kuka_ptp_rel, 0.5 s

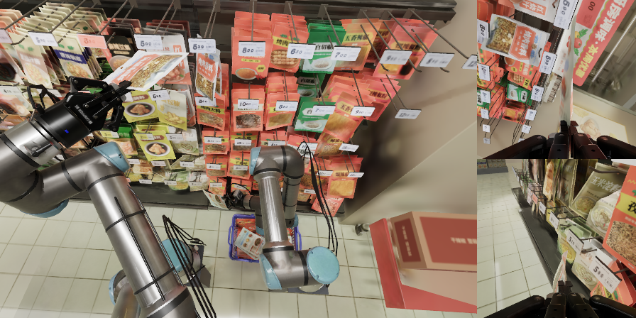R joints 98 -8 123 -241 -44 -223, 396 124 655, 31 76 -57, 92 -39 -2, 1. L joints 126 -123 109 -166 -163 -292, 253 295 1596, 80 -60 0, 22 30 93, 4. Camera -129 43 1941, 53 1 -85, 5 -100 2

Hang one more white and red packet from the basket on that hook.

R: PTP_REL {A1 10.09, A2 -8.04, A3 0.19, A4 -9.69, A5 6.43, A6 -16.46}
R: GRIP(0.0)
L: GRIP(0.1)
